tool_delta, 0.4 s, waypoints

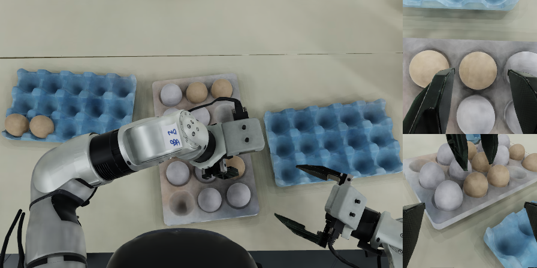R 147 629 132, -84 28 46, 46 -9 88, 82. L 53 646 192, 52 85 5, 12 -2 -99, 42. Camera 725, 0 94 35, 100 0 0

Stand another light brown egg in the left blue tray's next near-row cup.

R500500500 L485499529500500500499
